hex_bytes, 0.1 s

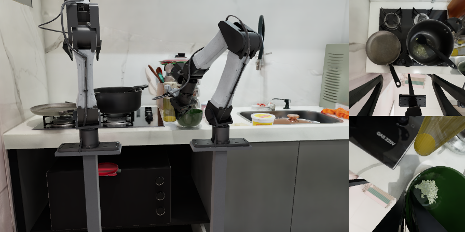R 19 269 1218, -24 87 43, 75 -12 65, 9. L -368 20 1210, -7 88 46, 99 0 15, 98. Camera 323, 0 21 98, 100 0 0

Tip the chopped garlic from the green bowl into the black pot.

8638197178027F1806FFF800800800800800800000
